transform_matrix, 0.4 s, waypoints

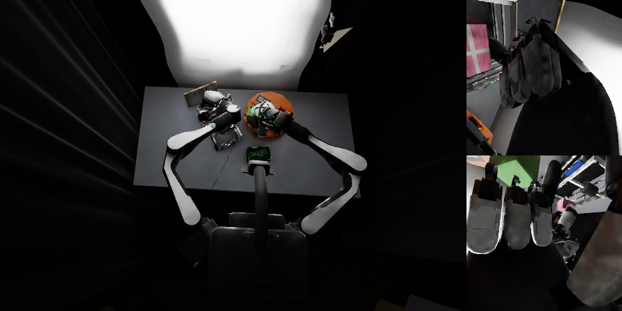R 441 -55 177, -35 30 -89, -92 -28 27, 49, tips 30 112 76, 32 39 82, 25 75 10, 40 75 -2, 55 74 -17. L 540 182 121, 8 -14 -99, 86 52 -1, 33, tips 34 -102 70, 35 -43 73, 16 -73 11, 30 -72 -4, 44 -72 -18. Camera -34 59 1192, 31 0 -95, 5 -100 2
right matrix: 0.171 -0.921 -0.349 0.441 -0.910 -0.283 0.302 -0.055 -0.377 0.266 -0.887 0.177; gripper: 0.049; thumb: 0.030 0.112 0.076; index: 0.032 0.039 0.082; middle: 0.025 0.075 0.010; ring: 0.040 0.075 -0.002; little: 0.055 0.074 -0.017
left matrix: -0.511 0.857 0.075 0.540 0.846 0.516 -0.137 0.182 -0.156 -0.006 -0.988 0.121; gripper: 0.033; thumb: 0.034 -0.102 0.070; index: 0.035 -0.043 0.073; middle: 0.016 -0.073 0.011; ring: 0.030 -0.072 -0.004; little: 0.044 -0.072 -0.018

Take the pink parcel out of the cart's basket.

right matrix: 0.179 -0.919 -0.351 0.442 -0.909 -0.291 0.299 -0.056 -0.377 0.266 -0.887 0.177; gripper: 0.055
left matrix: -0.516 0.853 0.085 0.489 0.839 0.523 -0.153 0.268 -0.175 -0.008 -0.985 0.143; gripper: 0.015
